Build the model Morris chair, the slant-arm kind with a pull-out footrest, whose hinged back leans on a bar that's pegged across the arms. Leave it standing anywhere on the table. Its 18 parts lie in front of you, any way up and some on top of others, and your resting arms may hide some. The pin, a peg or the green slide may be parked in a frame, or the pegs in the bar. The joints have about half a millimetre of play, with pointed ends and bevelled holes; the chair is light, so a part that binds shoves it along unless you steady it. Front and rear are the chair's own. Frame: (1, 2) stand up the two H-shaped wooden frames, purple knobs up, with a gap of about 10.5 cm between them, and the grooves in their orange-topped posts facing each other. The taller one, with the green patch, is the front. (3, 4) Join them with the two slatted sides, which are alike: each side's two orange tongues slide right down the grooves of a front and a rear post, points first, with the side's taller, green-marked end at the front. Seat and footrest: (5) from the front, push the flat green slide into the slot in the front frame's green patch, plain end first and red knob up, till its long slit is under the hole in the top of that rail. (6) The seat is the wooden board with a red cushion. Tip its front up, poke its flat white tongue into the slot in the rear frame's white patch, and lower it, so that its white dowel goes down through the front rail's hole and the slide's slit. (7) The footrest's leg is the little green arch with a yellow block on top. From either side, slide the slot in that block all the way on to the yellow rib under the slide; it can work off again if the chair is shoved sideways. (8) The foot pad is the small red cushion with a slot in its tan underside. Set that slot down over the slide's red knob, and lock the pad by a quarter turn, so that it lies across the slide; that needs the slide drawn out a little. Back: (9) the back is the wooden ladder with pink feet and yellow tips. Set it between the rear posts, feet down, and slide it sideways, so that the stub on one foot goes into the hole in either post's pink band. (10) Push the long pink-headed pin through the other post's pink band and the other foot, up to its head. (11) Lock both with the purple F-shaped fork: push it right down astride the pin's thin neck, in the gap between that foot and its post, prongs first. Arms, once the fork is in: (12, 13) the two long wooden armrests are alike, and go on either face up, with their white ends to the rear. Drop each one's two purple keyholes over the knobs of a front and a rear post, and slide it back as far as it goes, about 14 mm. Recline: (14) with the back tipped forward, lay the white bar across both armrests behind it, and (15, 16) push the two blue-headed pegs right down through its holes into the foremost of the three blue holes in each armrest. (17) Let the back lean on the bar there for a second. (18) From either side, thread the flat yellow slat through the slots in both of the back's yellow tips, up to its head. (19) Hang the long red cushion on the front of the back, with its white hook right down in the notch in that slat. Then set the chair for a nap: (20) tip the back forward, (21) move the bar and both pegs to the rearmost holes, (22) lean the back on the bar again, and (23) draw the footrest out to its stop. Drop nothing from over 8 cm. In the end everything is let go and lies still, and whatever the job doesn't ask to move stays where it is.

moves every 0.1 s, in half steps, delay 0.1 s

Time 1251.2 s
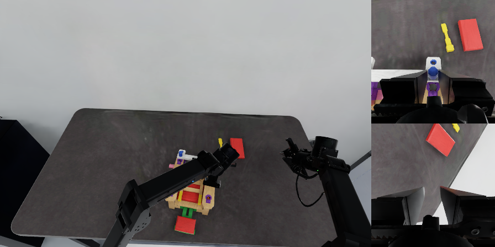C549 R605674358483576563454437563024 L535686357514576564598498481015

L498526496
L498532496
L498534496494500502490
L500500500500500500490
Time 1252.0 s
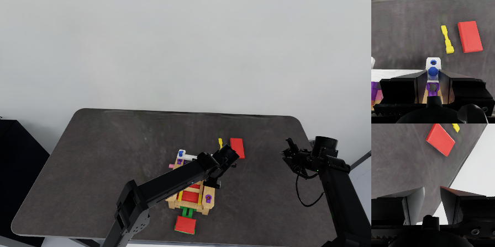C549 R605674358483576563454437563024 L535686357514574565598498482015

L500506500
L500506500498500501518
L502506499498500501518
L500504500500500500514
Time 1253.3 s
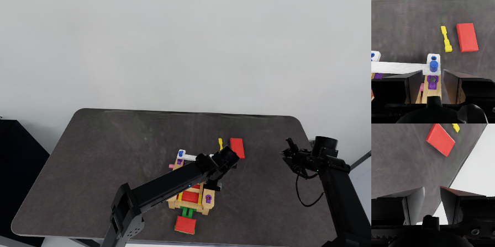C549 R605674358483576563454437563024 L533682351515574565599492486032

L486510471497466471500
L489502472500466468500
L489502472500466468500
L484504472500466468500
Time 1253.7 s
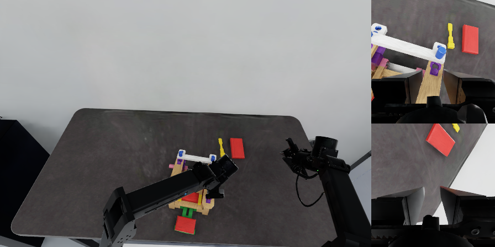C549 R605674358483576563454437563024 L531684345514573566597476506032

L484506472497466467500
L484506472497466467500
L484506472499466466500
L482506471499466466500
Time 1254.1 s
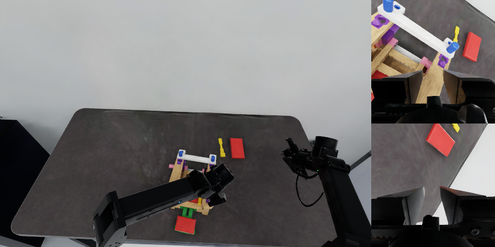C549 R605674358483576563454437563024 L528686339514572568587459525032

L482506471499466466500
L480508473499466466500
L480510473498466464500
L479510474498466464500
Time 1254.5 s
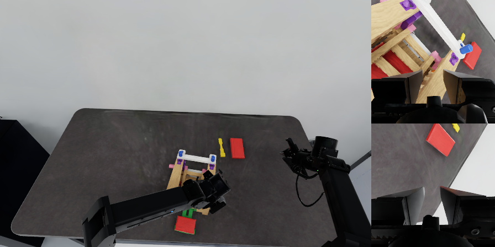C549 R605674358483576563454437563024 L524688333514570570571444542032

L479508474498468464500
L479510474498468464493
L479510474498468464493
L479510476499468466493
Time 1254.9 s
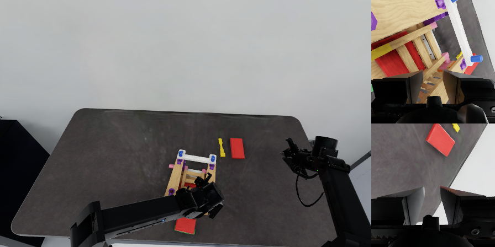C549 R605674358483576563454437563024 L519690328514569571549433555028

L481506480501472470500
L485504485500478474500
L493500494499486483500
L496500495500488485500
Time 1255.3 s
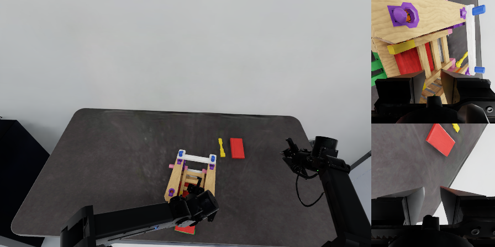C549 R605674358483576563454437563024 L515692325513567573529427562023

L495502493501488487500
L492502490500488485500
L493502492500488485500
L493500492500488485500
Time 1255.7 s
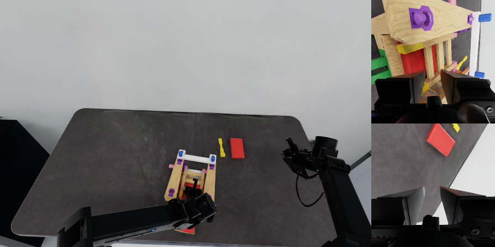C549 R605674358483576563454437563024 L514693323513567573520426564023

L495500493501490487500
L499498498503494490500
L503496501502496495500
L503494501
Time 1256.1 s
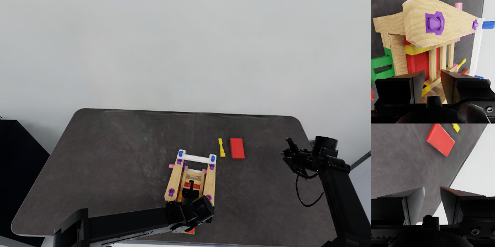C549 R605674358483576563454437563024 L512694322513566574513425565023

L503494501
L503496501
L503494501
L503494501
L503494501
L503494501
L503494501
L503496501
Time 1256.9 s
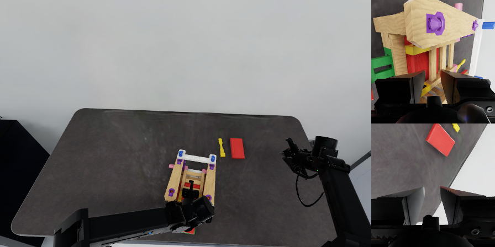C549 R605674358483576563454437563024 L512694322513566574513425565023

L503496501
L503496501
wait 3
L505510507499502498500
L508522514497504499500
L506532519
